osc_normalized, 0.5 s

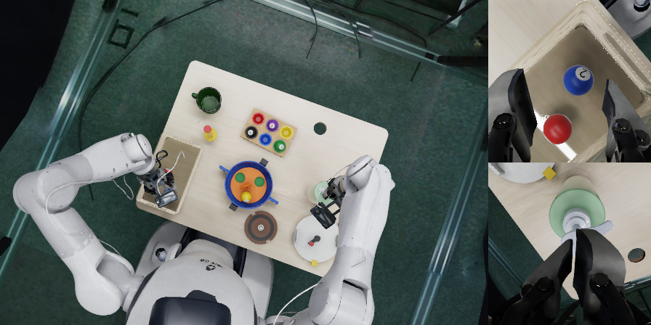R 426 -259 289, -23 12 -97, 50 87 -1, 0. L 254 239 109, -38 -44 -81, -75 66 -1, 56. Camera 334 -13 1535, 8 3 -100, 34 -94 0

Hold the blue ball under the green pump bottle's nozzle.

[0.000, 0.000, 0.000, 0.000, 0.000, 0.000, 1.00, -0.008, 0.043, -0.017, -0.008, 0.007, 0.008, 0.09]
